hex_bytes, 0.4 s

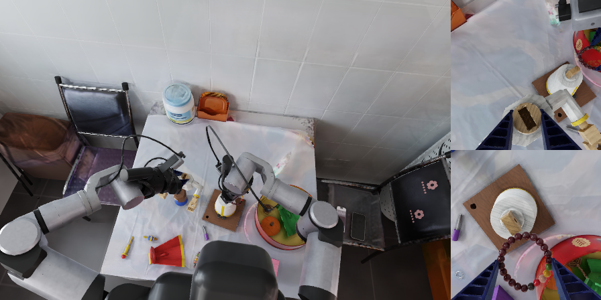R 65 1071 392, -7 99 13, 79 -2 61, 59. L -128 966 428, 55 70 45, 63 0 -77, 30. Camera 1264, 2 87 49, 100 -2 0

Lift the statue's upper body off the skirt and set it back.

94B77980F82E8367D17E8800800800800800800FFF
